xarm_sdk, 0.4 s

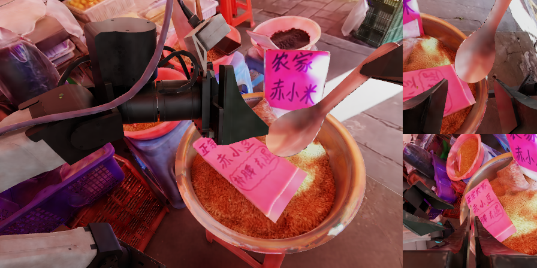R 369 -65 834, 49 82 -31, 45 -54 -71, 5. L 285 78 777, 58 -74 -33, -59 -67 46, 62. Camera 67 -2 1057, 47 41 -78, 42 -88 -20
right.set_servo_cartesian([368.9, -64.8, 834.4, -113.5, -39.1, -15.6])
right.set_gripper_position(47)
left.set_servo_cartesian([284.7, 78.4, 776.9, 125.9, -55.3, 7.3])
left.set_gripper_position(607)

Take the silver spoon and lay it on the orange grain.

right.set_servo_cartesian([368.9, -64.8, 834.4, -113.5, -39.2, -15.7])
right.set_gripper_position(0)
left.set_servo_cartesian([300.1, 23.7, 810.1, 172.0, -68.9, -41.2])
left.set_gripper_position(615)
